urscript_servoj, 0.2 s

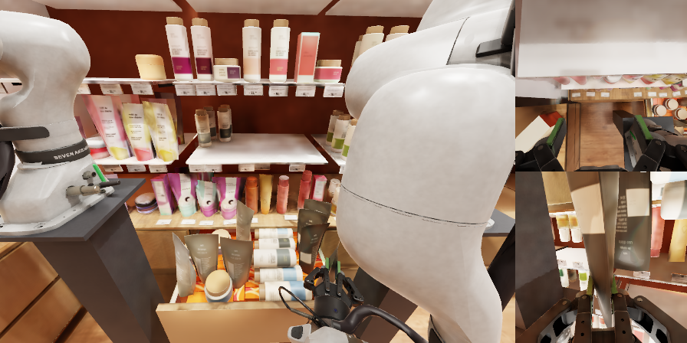R joints 128 84 8 -84 -30 80 3, -106 -225 387, 92 -39 -9, 39 92 1, 23. L joints 27 -86 32 -157 15 97 39, 137 683 956, 49 -1 -87, 1 -100 2, 91. Camera -427 -3 851, 89 -3 -46, -2 -100 1
servoj([2.2262, 1.4576, 0.1342, -1.4619, -0.5160, 1.4019, 0.0506]) # right
rq_move(190) # right
servoj([0.4655, -1.5061, 0.5641, -2.7397, 0.2653, 1.6935, 0.6732]) # left
rq_move(0) # left

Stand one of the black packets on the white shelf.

servoj([2.2016, 1.2239, 0.1556, -1.7065, -0.5118, 1.3995, 0.0773]) # right
rq_move(255) # right
